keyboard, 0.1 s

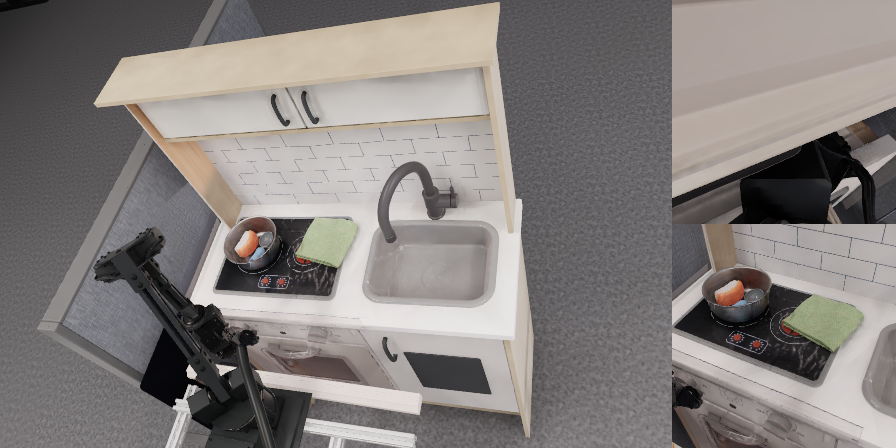R -539 955 517, -25 80 54, -88 -41 21, 51. Camera 896, -26 76 60, 95 32 0

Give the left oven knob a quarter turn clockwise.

> d1 r12 s6
